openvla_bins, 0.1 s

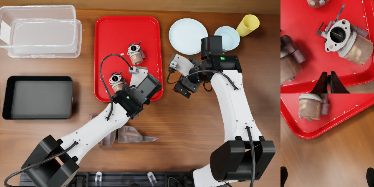R 154 -53 773, -35 9 93, 48 -84 26, 92. L -11 -20 804, 4 -29 96, 99 12 -1, 6. Camera 877, 5 -22 -97

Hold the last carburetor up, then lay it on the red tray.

134 129 127 128 128 128 255 129 128 134 128 128 128 0
